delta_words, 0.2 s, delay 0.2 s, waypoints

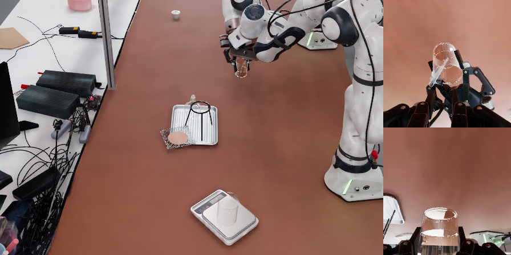R 247 1122 1745, 15 64 -75, 98 0 20, 53. L 253 1025 1728, 4 82 57, -97 -11 22, 27. Camera 1258, 1 64 76, 100 -2 0

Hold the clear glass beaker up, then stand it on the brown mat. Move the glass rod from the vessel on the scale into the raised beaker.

R near 1 tipaway 0 close 41 L up 11 near 4 cw 1 open 59
